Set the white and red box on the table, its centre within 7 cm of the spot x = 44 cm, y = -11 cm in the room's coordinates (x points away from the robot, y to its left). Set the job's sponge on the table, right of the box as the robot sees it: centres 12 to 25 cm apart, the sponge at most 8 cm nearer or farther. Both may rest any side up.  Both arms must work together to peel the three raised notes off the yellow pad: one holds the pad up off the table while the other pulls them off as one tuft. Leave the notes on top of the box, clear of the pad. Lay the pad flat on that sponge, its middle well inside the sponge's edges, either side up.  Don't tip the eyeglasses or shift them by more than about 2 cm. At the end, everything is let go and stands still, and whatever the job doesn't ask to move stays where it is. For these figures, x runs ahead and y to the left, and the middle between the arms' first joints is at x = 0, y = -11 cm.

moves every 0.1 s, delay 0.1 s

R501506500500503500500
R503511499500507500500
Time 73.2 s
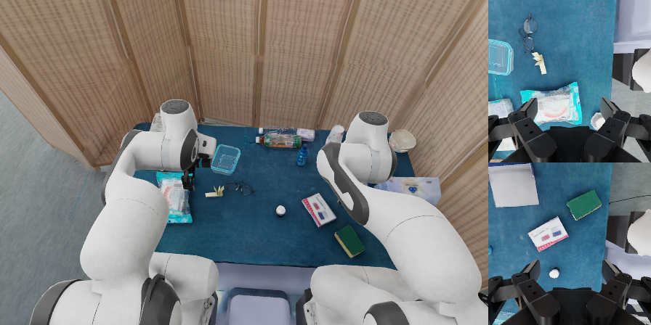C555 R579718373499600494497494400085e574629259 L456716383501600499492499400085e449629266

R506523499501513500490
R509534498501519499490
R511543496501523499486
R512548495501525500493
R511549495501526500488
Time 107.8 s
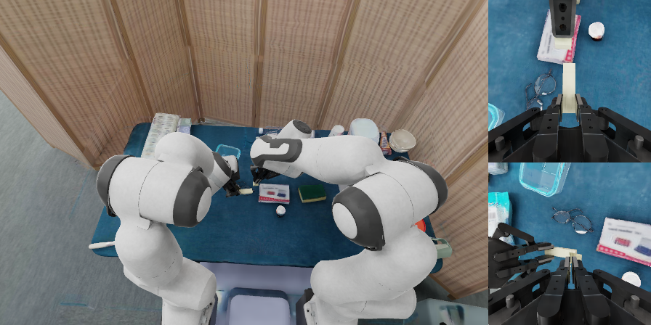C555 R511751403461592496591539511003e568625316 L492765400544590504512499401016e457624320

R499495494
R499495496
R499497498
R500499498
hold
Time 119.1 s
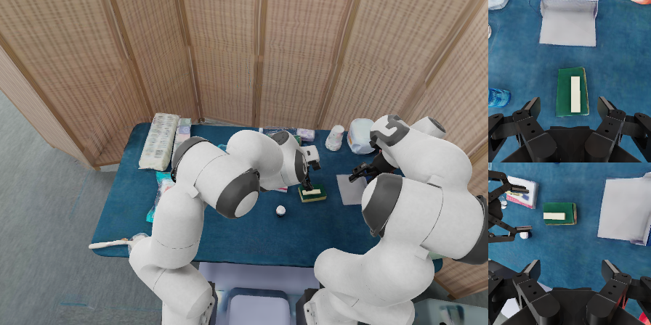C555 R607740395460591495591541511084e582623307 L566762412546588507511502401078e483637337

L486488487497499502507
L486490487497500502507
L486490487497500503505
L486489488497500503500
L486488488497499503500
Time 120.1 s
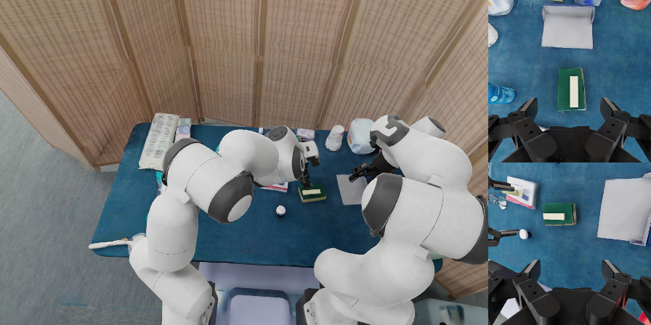C555 R607740395460591495591541511084e582623307 L564755411546588507511502401085e480634333

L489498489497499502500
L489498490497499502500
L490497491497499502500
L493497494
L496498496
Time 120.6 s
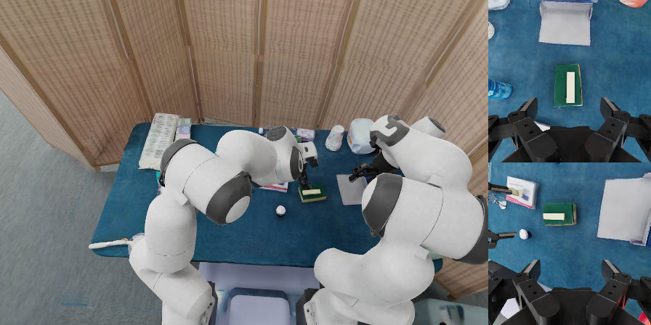C555 R607740395460591495591541511084e582623307 L562755409545589505512500401085e479633332

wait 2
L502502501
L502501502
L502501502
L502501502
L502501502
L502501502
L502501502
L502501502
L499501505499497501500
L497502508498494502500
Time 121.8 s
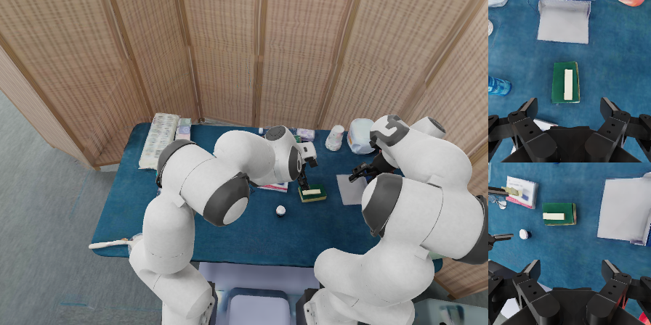C555 R607740395460591495591541511084e582623307 L561755408544590505512499401085e478632331

L491502514496487504500
L487502519494482506500
L485502523493479507494
L485502524492477507494
L485502525492476507494
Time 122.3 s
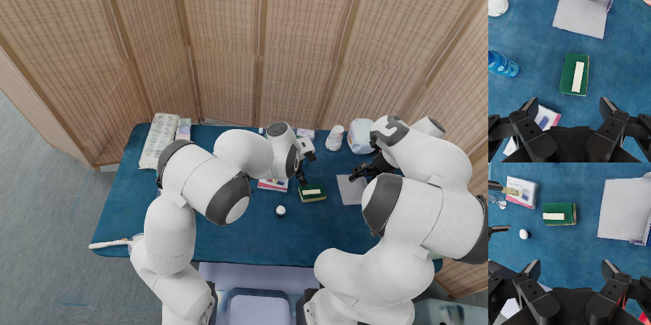C555 R607740395460591495591541511084e582623307 L556755413537593507530495405081e478632331

L485503525492476507500
L486503525492476508500
L486503525492476508500
L486503525492476508500
L486503526492476508500
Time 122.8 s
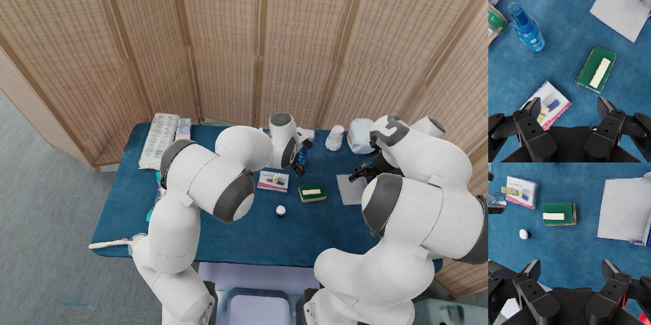C555 R607740395460591495591541511084e582623307 L549755421524597507558491419077e480634333

L486504526492476508493
L486504526493476508493
L487505527493476508494
L487507527492476508500
L487511527492476508500
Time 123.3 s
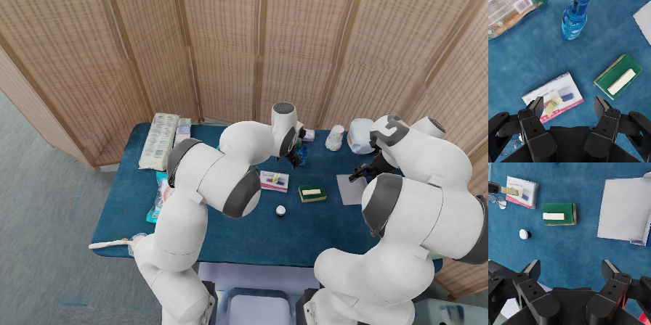C555 R607740395460591495591541511084e582623307 L541756429511599502583492445068e484638337

L487515528492476508500
L489526528493477508500
L491535529493477508500
L495532523495483506500
L499534520496488504500
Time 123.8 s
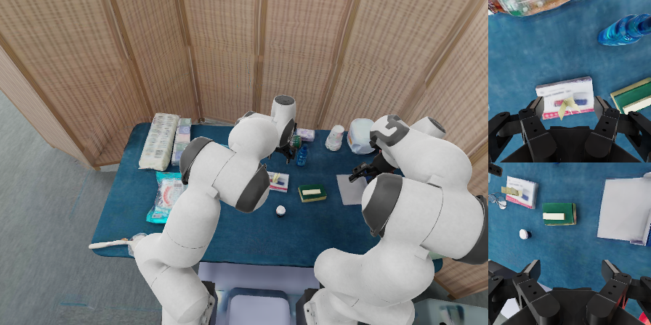C555 R607740395460591495591541511084e582623307 L535763437501600495596498471068e490645343

L503533516497492502500
L504530514497494501500
L504527512498495500500
L505523511498495499500
L506515509498496498500
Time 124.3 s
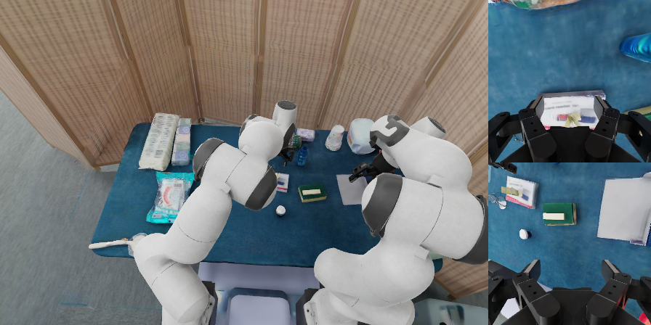C555 R607740395460591495591541511084e582623307 L534773440497600493598502478068e494653348

L506512508499497497500
L506510508499497497500
L506510507499497497500
L506511507499497497500
L506512507499497497500
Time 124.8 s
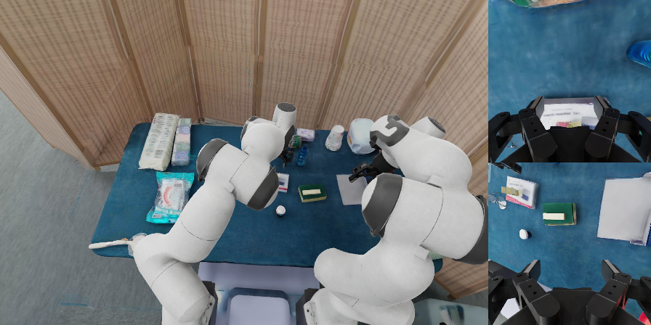C555 R607740395460591495591541511084e582623307 L534777441496600493598503481068e496656350

L506513507499497497500
L506511507499498497500
L507508506499498497500
L507505506499499497500
L508503505499499496500
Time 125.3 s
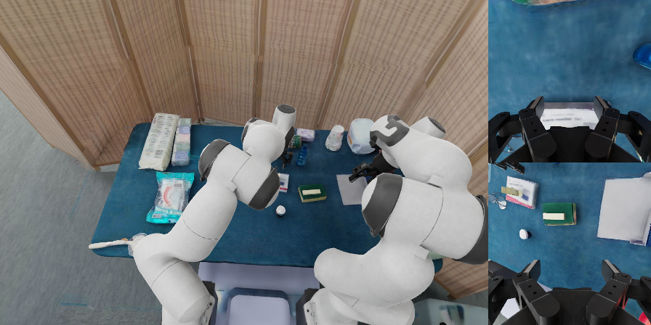C555 R607740395460591495591541511084e582623307 L533780442495600492598503482068e496658352

L507502504499499496500
L507502504499499496500
L505502503499499497500
L504502502
L502501501
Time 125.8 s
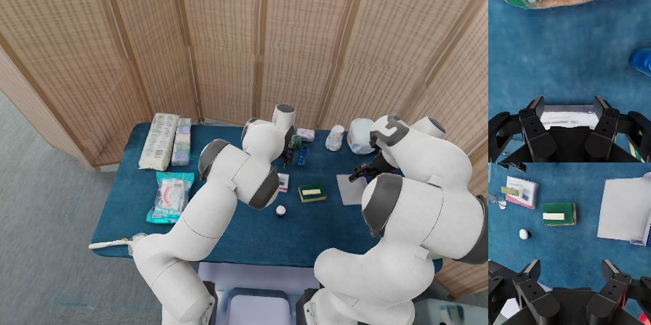C555 R607740395460591495591541511084e582623307 L535781443498600492599501484068e496659352

hold
hold
hold
hold
hold
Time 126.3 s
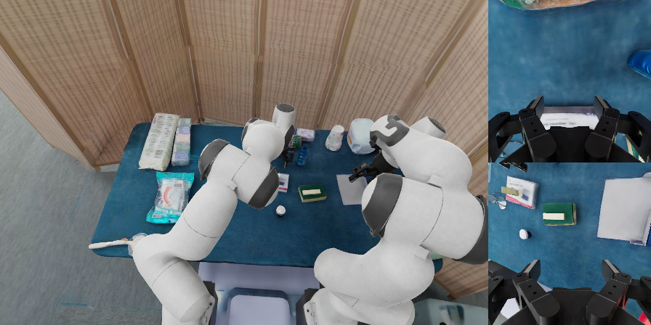C555 R607740395460591495591541511084e582623307 L536781443498600491599500484068e496660353

L499508499
L499516499
L499521495
L499524492
L499517488
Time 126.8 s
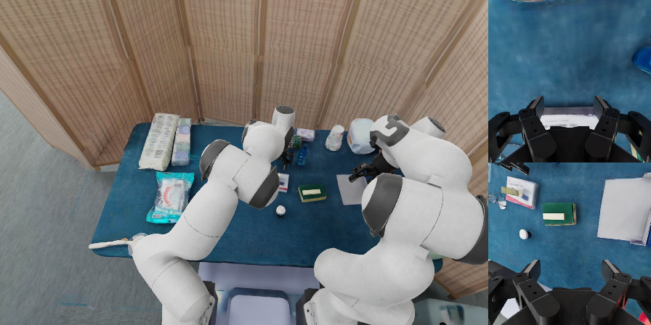C555 R607740395460591495591541511084e582623307 L535784442498599490599500483068e497661353

L498510483502499500500
L497503478502496500500
L497498475502494500500
L497495471503492500500
L497493469503491500500
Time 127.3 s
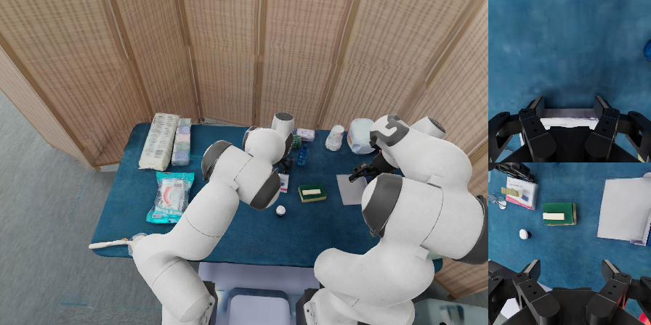C555 R607740395460591495591541511084e582623307 L535789438499599489599500485068e498661353

L496492466503491501500
L495492465502491501500
L494492466502493501500
L494492468502494501500
L494486479503495501500
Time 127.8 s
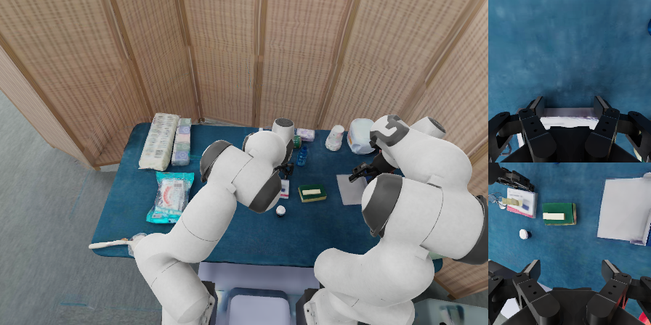C555 R607740395460591495591541511084e582623307 L536789429500599489600499491068e497656349

L494480489503496501500
L494466498503496501500
L493454503503497501500
L492443502502497502507
L493436500501497503507
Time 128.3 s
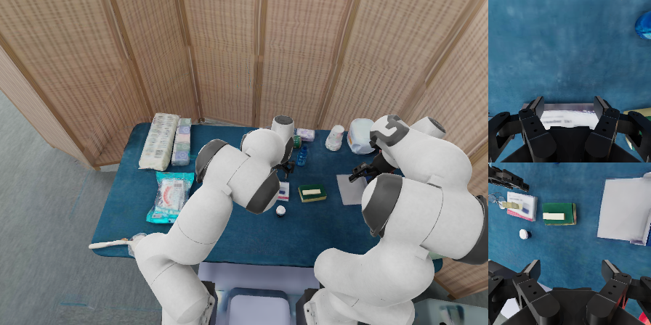C555 R607740395460591495591541511084e582623307 L536781429501599490600498492069e495651346

L494434499501497503511
L495435499501498503507
L495447498501498503508
L494459497501497504500
L494476496501497504500
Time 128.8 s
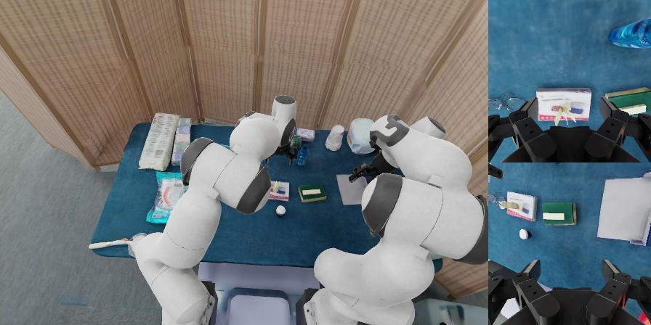C555 R607740395460591495591541511084e582623307 L536759431502599490600497492084e489643341

L494489495501497504500
L494497495501497504500
L494499495501498504500
L494499495501498504500
L494499496501498504500
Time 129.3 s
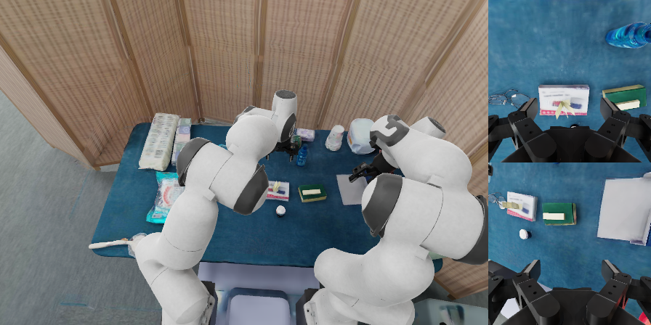C555 R607740395460591495591541511084e582623307 L535755431502600490600497492085e488641340

L495499496501498503500
L496499496
L497500496
L498500496
L498499498
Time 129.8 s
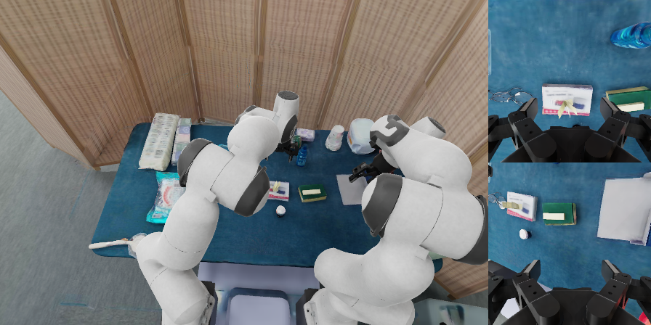C555 R607740395460591495591541511084e582623307 L534755431499600491600501494085e488641339

L499498499
hold
hold
hold
L501501501
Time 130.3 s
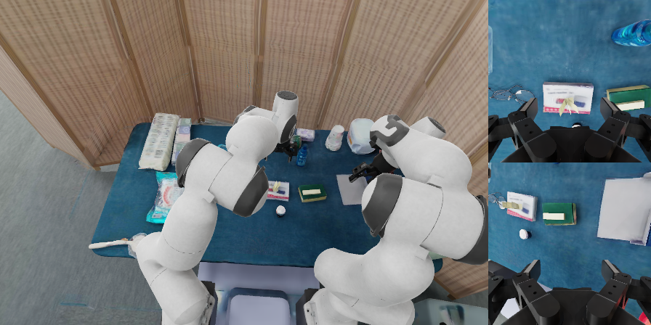C555 R607740395460591495591541511084e582623307 L534754430499600491600500494085e487640338

L501502502
L501502501
L501501501
L501501501
hold
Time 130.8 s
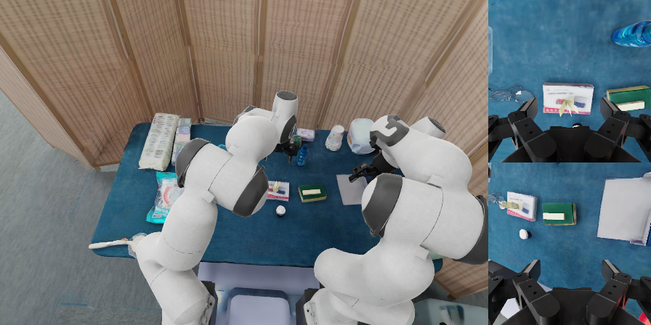C555 R607740395460591495591541511084e582623307 L534754430499600491600500495085e487640338

hold
hold
hold
hold
hold
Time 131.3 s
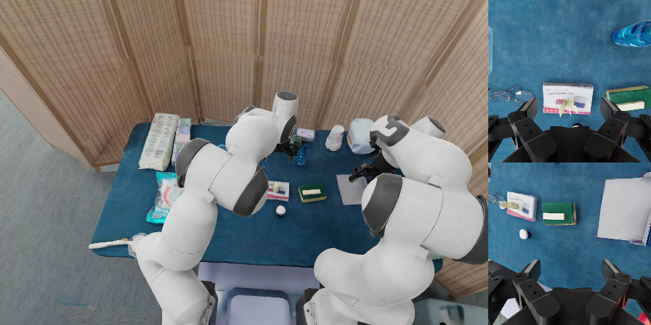C555 R607740395460591495591541511084e582623307 L534754430499600491600500495085e487640338

hold
hold
hold
hold
hold
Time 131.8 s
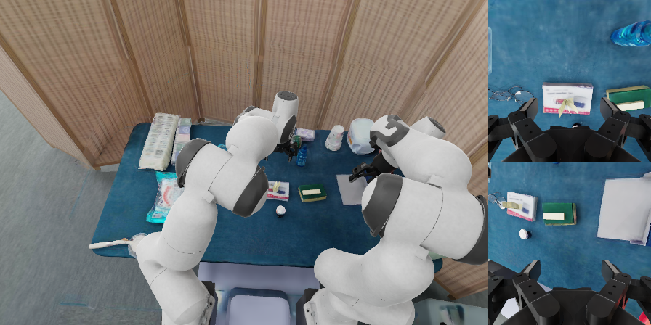C555 R607740395460591495591541511084e582623307 L534754430499600491600500494085e487640338

done
